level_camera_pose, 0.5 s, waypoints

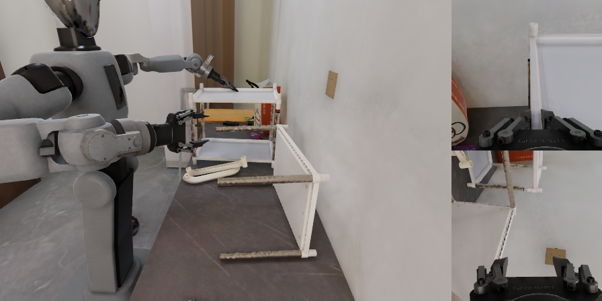R -53 221 637, 66 15 73, 3 -98 17, 61. L 66 287 1513, 85 52 -9, -10 0 -99, 14. Camera 646, 0 41 91, 100 0 0
R487555409566515573503402517061 L516572628585552491490500401014

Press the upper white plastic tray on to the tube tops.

R487555409566515573503402518062 L516574629585553492490500400000
